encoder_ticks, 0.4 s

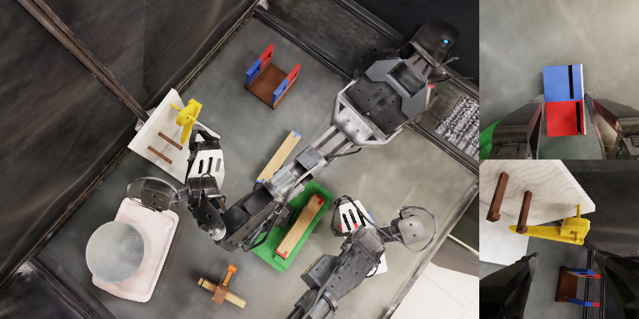R joints -9 43 -35 -56 101 43, 257 -20 169, 75 -42 -51, 21 -58 79, 61. L joints -10 40 -18 -8 44 23, -136 -123 29, -19 -38 -91, -86 51 -3, 44. Camera 97 35 766, 12 -14 -98, -77 -64 0
1940,2542,1651,1408,3193,2532,61,1930,2507,1841,1957,2544,2315,44

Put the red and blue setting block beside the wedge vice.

1928,2606,1548,1346,3250,2545,61,1930,2507,1841,1957,2546,2315,0
